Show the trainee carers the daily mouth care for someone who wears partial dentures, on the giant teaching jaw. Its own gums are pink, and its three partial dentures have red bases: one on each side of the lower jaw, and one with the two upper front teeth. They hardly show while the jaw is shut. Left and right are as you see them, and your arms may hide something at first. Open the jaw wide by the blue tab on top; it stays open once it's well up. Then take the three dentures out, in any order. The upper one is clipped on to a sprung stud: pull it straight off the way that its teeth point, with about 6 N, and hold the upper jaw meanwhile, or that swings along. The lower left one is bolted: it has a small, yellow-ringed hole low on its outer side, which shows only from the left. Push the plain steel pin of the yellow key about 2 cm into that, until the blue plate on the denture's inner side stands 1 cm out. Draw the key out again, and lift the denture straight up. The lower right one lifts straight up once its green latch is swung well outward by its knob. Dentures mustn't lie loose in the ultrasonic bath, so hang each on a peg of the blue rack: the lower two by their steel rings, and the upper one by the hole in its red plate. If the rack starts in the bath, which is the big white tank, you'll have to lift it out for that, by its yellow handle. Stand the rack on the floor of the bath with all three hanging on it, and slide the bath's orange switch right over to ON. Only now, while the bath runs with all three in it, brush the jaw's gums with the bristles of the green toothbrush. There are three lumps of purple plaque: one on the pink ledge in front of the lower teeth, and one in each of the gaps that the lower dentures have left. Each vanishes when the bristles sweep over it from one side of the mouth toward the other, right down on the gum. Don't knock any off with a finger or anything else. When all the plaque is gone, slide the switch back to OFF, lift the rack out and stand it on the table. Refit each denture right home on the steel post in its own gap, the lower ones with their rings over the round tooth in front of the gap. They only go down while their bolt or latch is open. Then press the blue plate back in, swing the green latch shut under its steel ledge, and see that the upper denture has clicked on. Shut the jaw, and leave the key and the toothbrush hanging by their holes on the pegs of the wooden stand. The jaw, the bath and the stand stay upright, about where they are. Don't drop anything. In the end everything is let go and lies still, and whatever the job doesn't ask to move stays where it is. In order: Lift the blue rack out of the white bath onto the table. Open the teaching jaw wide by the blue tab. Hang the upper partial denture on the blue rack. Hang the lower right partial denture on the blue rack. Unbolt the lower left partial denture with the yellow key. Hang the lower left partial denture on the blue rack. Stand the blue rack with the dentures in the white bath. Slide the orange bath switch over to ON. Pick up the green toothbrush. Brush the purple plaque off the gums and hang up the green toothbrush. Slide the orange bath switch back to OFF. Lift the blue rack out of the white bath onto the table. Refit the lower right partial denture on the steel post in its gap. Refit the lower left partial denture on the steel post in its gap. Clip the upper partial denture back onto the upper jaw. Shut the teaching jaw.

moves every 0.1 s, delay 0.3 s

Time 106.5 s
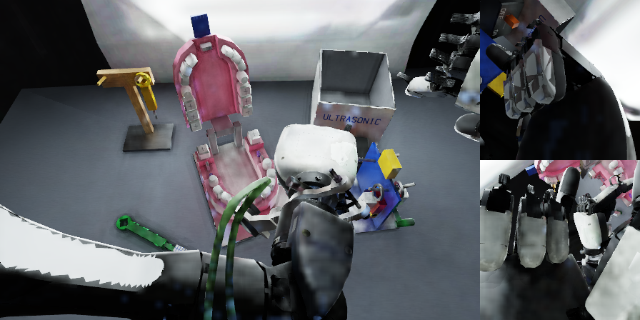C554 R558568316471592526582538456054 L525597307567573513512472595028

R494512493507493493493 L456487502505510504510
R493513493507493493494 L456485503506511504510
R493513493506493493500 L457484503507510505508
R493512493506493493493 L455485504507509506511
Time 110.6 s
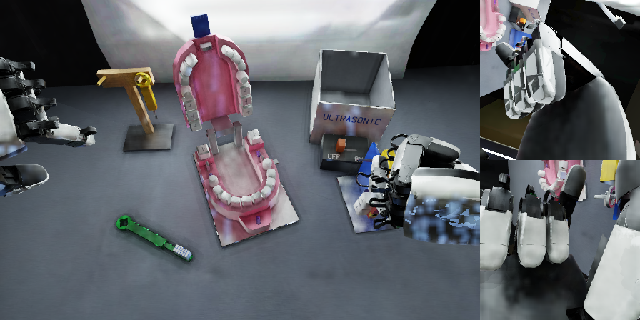C554 R550586310495576564600500508034 L441570305540592499586463536054

R499505502
R499505503
R499506504
R499506505
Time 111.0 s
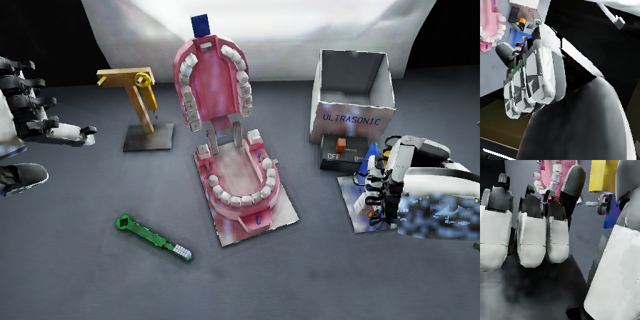C554 R550588312495576564600500508034 L441570305540592499586463536054

R499504503
R499502501500499501469
R499500500500499501469
R499500500500500500483
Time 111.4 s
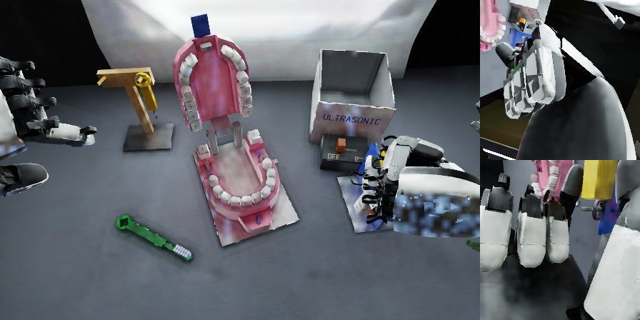C554 R551591313495576564600499508034 L441570305540592499586463536054

R500500500500500500490
R499500499500500500490
R499500499500500500490
hold
